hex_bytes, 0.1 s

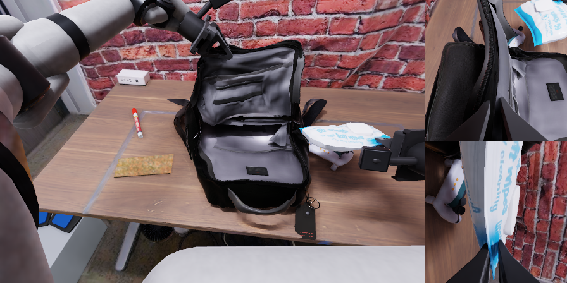R 381 343 335, -4 46 89, -3 -89 46, 7. L 38 228 540, 81 59 -2, -4 3 -100, 10. Base. Camera 548, 0 71 70, 100 0 0

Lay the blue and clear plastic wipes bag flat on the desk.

7728007FE8077F8813FFF800800800800800800EAC800800800
